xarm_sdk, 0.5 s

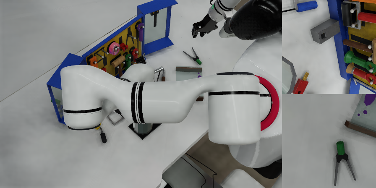R 405 -245 123, 40 -1 -92, 42 89 17, 23. L 384 42 182, 50 -56 -66, 73 -14 67, 23. Camera -146 582 1050, 43 -42 -80, -70 -72 0
right.set_servo_cartesian([404.5, -245.0, 123.1, 169.6, 21.2, 151.1])
right.set_gripper_position(313)
left.set_servo_cartesian([383.8, 42.3, 182.4, 134.7, 19.8, 59.9])
left.set_gripper_position(301)

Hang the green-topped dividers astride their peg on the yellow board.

right.set_servo_cartesian([411.1, -243.8, 120.2, 180.0, 21.9, 164.5])
right.set_gripper_position(305)
left.set_servo_cartesian([353.2, 101.2, 170.7, 126.6, -7.1, 32.5])
left.set_gripper_position(303)
